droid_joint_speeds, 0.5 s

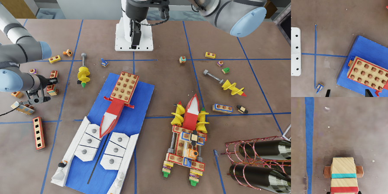R joints 48 -76 93 -106 136 20, 381 -469 34, -50 -10 -86, 19 -98 0, 50. L joints -29 -144 -113 -63 -111 195, 351 0 299, 1 -13 -99, 100 6 0, 67. Camera 795 8 705, -42 7 -91, 6 100 5

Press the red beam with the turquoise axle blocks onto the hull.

[0.00, 0.00, 0.00, 0.00, 0.00, 0.00, 0.43, 0.01, 0.00, -0.03, 0.03, 0.01, 0.01, 0.22]
